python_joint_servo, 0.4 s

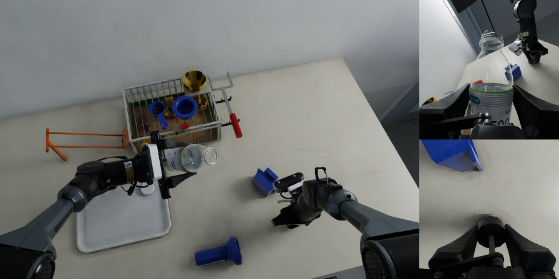R joints -3 95 -33 1 36 -12, 213 -315 25, -1 0 -100, 15 -99 0, 46. L joints -20 122 -75 81 -61 -22, 378 -52 190, 11 -97 -22, -89 1 -46, 69. Camera 68 -40 864, 46 -10 -88, -21 -98 0
right.servo_j([-0.048, 1.661, -0.574, 0.014, 0.620, -0.216])
right.gripper.move(0.046)
left.servo_j([-0.357, 2.134, -1.307, 1.411, -1.070, -0.387])
left.gripper.move(0.069)

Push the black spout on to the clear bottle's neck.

right.servo_j([-0.014, 1.532, -0.768, 0.164, 0.802, -0.057])
right.gripper.move(0.030)
left.gripper.move(0.054)
